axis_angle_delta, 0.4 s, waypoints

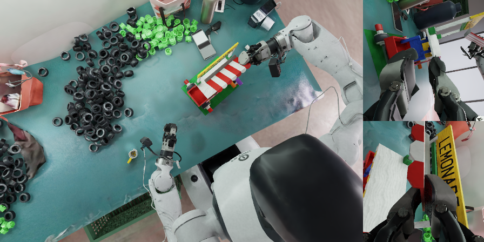R 424 -208 332, 4 97 -23, 69 14 71, 3. L 336 157 208, 77 -64 -5, -19 -30 94, 13. Camera 296 130 1265, 4 -2 -100, -48 -88 0

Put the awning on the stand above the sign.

right position: 0.2 -0.3 0.3; rotation: -0.65 -0.45 -0.61 0.5; gripper: 0.0
left position: 0.0 0.0 0.0; rotation: -0.15 -0.99 0.08 0.1; gripper: 1.4
